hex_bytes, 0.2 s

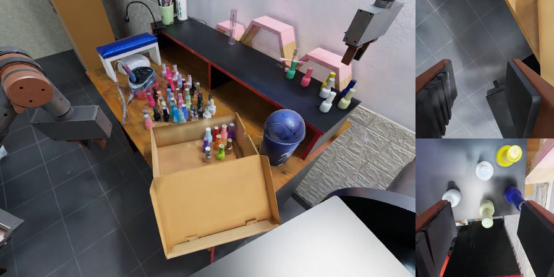R 463 320 609, 0 100 1, 85 0 52, 44. L -333 455 364, -1 98 17, 100 0 7, 33. Base. Head -25 50. Camera 659, 0 76 64, 100 0 0

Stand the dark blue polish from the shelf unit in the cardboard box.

703A1E8A27FC8158557298008008008008008008A28007FF7FB800800
